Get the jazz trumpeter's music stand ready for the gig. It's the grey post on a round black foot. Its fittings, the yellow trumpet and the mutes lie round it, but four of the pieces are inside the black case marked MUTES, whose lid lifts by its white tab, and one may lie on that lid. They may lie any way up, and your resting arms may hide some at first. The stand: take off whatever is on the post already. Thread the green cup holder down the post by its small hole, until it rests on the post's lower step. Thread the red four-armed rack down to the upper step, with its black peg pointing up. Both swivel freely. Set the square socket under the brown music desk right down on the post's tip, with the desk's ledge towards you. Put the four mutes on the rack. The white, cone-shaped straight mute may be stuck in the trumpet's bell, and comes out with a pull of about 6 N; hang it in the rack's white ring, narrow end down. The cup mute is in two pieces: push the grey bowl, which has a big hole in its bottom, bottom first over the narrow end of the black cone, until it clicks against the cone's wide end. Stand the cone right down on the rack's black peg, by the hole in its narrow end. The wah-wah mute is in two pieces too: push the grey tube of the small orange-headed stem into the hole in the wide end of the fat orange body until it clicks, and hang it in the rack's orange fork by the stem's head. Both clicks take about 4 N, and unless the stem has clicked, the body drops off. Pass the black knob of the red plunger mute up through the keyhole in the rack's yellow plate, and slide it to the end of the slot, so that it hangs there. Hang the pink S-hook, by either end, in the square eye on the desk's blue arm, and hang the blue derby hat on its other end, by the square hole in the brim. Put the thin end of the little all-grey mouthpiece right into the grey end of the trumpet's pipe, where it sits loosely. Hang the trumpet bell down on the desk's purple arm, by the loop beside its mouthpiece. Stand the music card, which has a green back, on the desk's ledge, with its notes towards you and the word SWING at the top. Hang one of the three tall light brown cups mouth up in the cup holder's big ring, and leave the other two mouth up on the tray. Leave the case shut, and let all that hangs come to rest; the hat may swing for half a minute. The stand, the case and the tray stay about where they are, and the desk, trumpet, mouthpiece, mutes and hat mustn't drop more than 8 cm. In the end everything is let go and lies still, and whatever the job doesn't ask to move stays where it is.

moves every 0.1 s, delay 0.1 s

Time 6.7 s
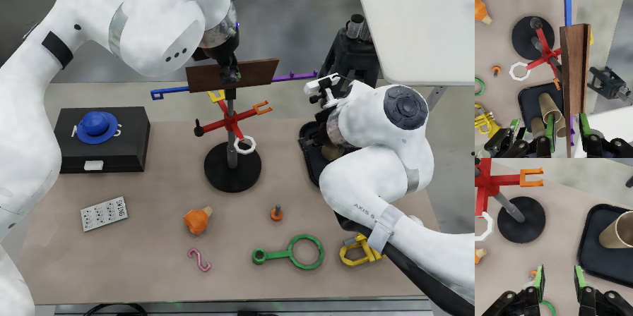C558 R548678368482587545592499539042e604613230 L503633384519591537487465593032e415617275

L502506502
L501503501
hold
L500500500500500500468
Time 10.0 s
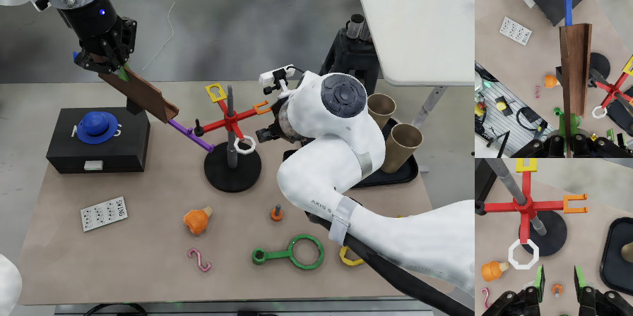C558 R524675373482587545592499539042e598612242 L449626371511599501562492578006e405617277

R477497507 L466503493496513503495
R479497506 L467503493498513499495
R480498506 L468502492500513494495
R483498505 L467503491500513492495
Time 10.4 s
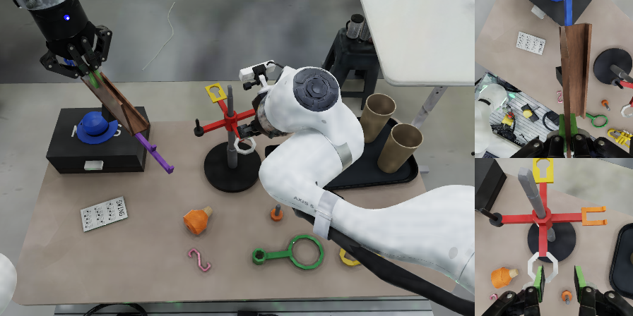C558 R515674375482587545592499539042e595612248 L435628368510599494576496565006e403616276

R484499505 L467504492500513493495
R486500505 L470505493499513493495
R487501505 L469504492499513493495
R492505506 L468503491499514493495
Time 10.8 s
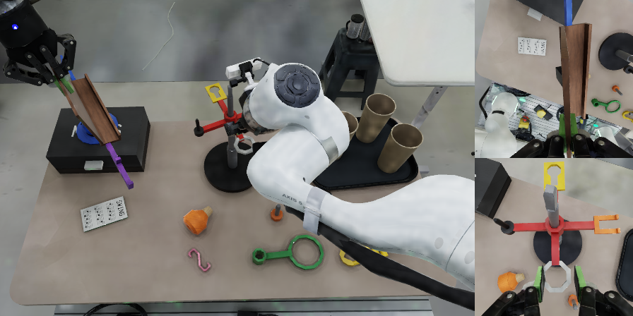C558 R508674376482587545592499539042e593612253 L421629365519598490586488549006e399614269

R495508506 L469503491500514492495
R497509506 L469503491500513492495
R496508506 L468503491500513493495
R497507505 L469502491499513493495
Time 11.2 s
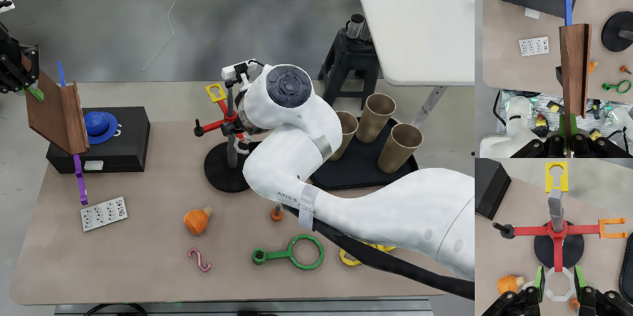C558 R507677378482588545592499539042e593613256 L407631361527595485593478531006e396614268

R497507505 L469502493499513493495
R498504504 L467502494499514493495
R499501502 L468502492500514493495
L472501493500512493495
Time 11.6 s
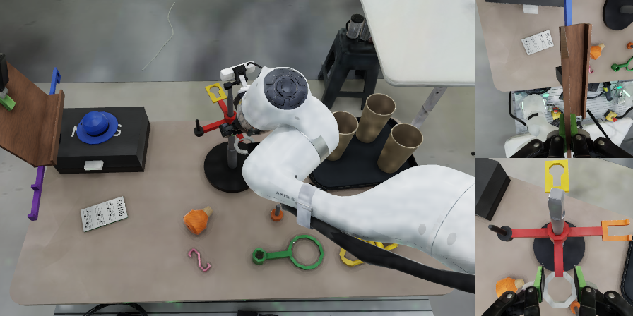C558 R506679379482588545592499539042e592613258 L393633358533592478594469512006e391615272

L476500494500510494495
L481500495499508496495
L490500498499504498495
L491500498500504498495
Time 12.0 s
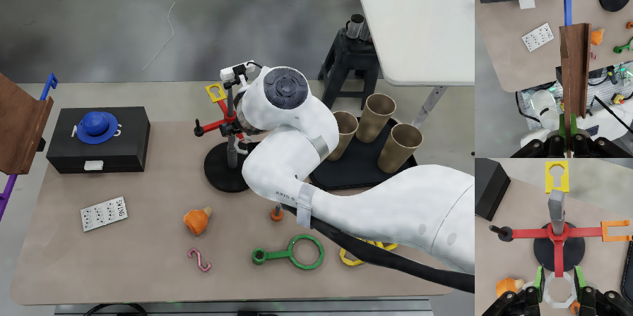C558 R506678379482587545592499539042e592613258 L384634355537589473592462501006e387617277

L491499497500505498495
L489500497500504498495
L491500499500504498495
L493500498500503499495
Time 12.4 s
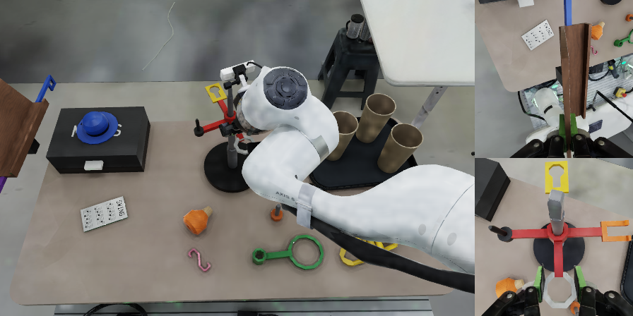C558 R506678379482587545592499539042e592613258 L380634355538588471591459495006e385618279

L492499497500503499495
L492500498500503498495
L493500498500503498495
L496500500
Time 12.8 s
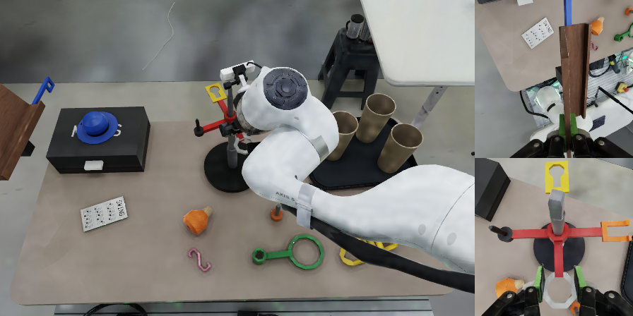C558 R506679379482587545592499539042e592613258 L377634354539587469590457492006e383619280

hold
L501498499
hold
hold
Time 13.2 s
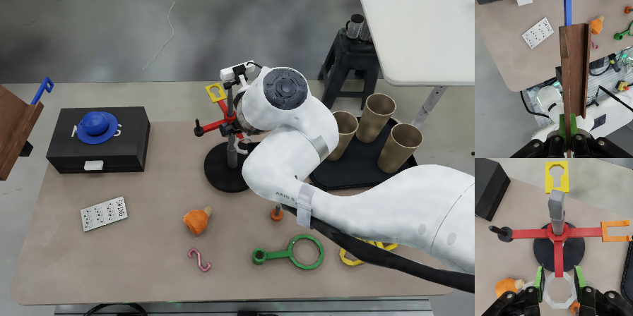C558 R506679379482587545592499539042e592613259 L377634354539587469590457491006e383620281

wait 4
R498508504
R496514507
R496517509499500500500
R498508505
R499503503
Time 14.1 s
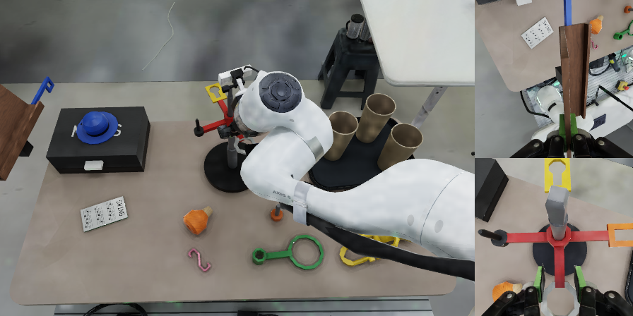C558 R505684382482588545592499539042e591614262 L377634354539587469590457490006e383620281

R499505502
R499508503
R499506504
R499505503
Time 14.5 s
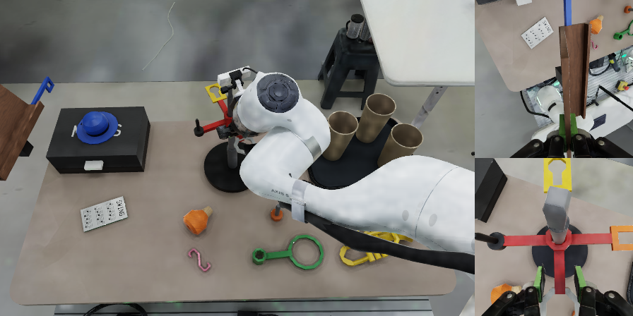C558 R504686383482588544592499539042e591615264 L377634354539587469590457490006e383620281

R499505503
R498506503
R499502502
hold
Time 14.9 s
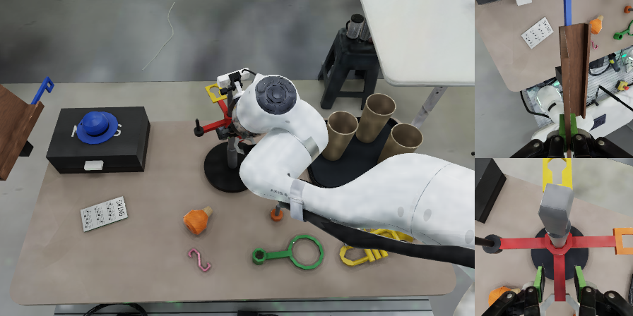C558 R504689384482588544592499539042e590615266 L377634354539587469590457490006e383620281

R500499500500500500460
R501500499500500499460
R501500499500500499461
R501500500500500500471
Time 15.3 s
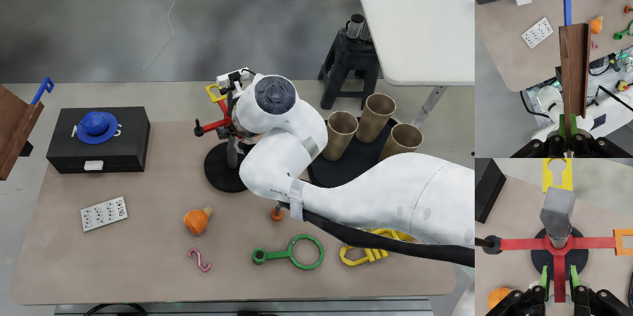C558 R504689384483588545592499539024e590615266 L377634354539587469590457490006e383620281

R500500500500500500481
R500500500500500500485
R500500500500500500485
R500491500500500500485
R500482500
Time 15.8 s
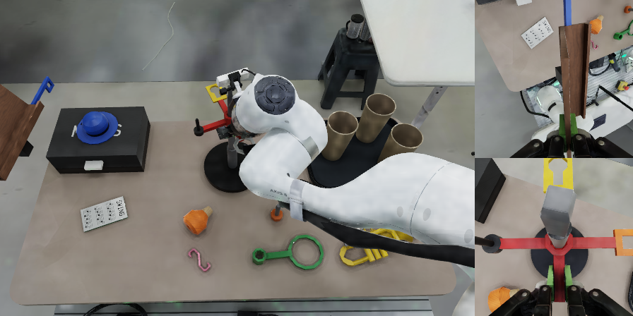C558 R504688384483588545592499539015e590615266 L377634354539587469590457490006e383620281

R500475500
R500477500
R500480500
R500480500
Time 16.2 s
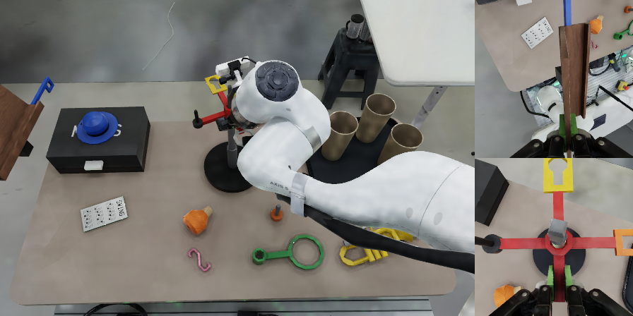C558 R504680384483588545592498539015e591615264 L377634354539587469590457490006e383620281

R500478500
R500479500
R500479500
R500478500
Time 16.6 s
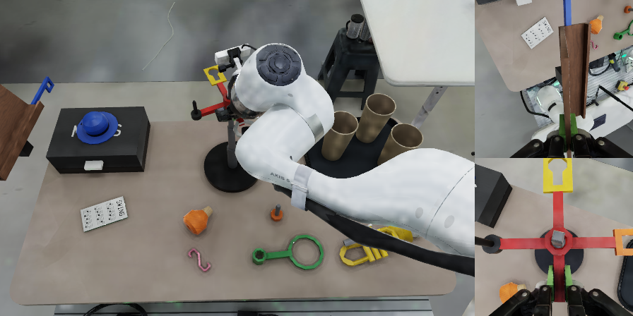C558 R504671384483588545592499539015e591614263 L377634354539587469590457490006e383620281

R500478500
R500479500
R500479500
R500479500
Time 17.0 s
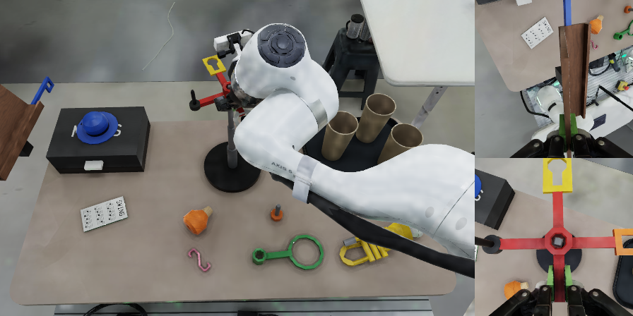C558 R504662384483588545592499539015e591614263 L377634354539587469590457490006e383620281

R500479500
R499479500
R499479500
R499479500
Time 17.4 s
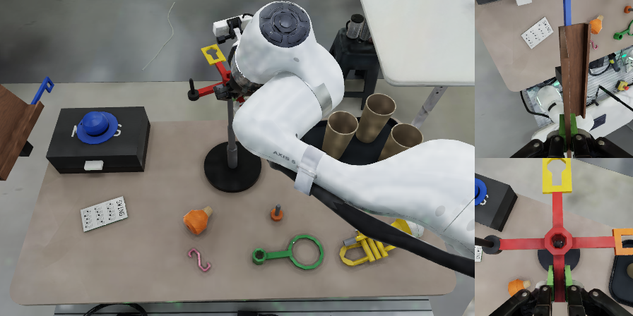C558 R504653384483588545592498539015e590614263 L377634354539587469590457490006e383620281

R499476499
R498472498
R493482486499502500490
R488495475499503499490
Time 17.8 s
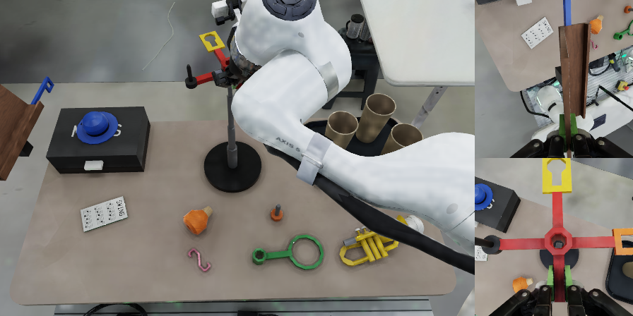C558 R503643383483588545592499538015e590615264 L377634354539587469590457490006e383620281

R484506469499503499490
R486506470500503500490
R486510475500503500490
R483513476500503499490
